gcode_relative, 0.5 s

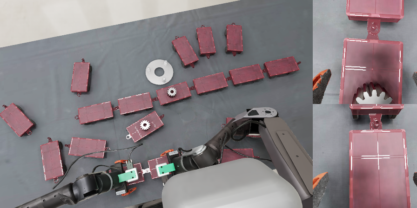R 191 44 65, 0 52 -85, 100 -2 -1, 98. L 204 195 57, -1 -49 -87, -100 -1 2, 98. Camera 214 82 923, 28 -8 -96, -26 -97 0

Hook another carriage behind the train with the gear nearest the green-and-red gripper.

T1 G91 G1 X-21.3 Y-147.8 Z8.5 A-0.5 B0.5 C-6.4 S98.6
T2 G91 G1 X-1.5 Y-120.4 Z9.4 A-0.1 B0.0 C-0.6 S98.8
